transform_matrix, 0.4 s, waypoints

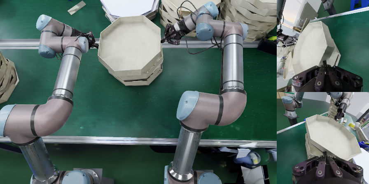R 741 -108 265, -7 69 -72, 87 40 30, 0. L 711 260 261, 7 -68 -73, -41 65 -64, 0. Camera 2 -7 1334, 38 3 -93, 2 -100 -2
right matrix: -0.494 0.866 -0.070 0.741 0.607 0.402 0.685 -0.108 0.622 0.297 -0.725 0.265; gripper: 0.000
left matrix: -0.911 -0.406 0.072 0.711 -0.343 0.651 -0.677 0.260 0.228 -0.641 -0.733 0.261; gripper: 0.000

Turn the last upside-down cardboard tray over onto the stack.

right matrix: -0.498 0.864 -0.075 0.749 0.603 0.407 0.686 -0.111 0.623 0.297 -0.724 0.265
left matrix: -0.913 -0.403 0.069 0.719 -0.338 0.648 -0.682 0.248 0.230 -0.646 -0.728 0.260
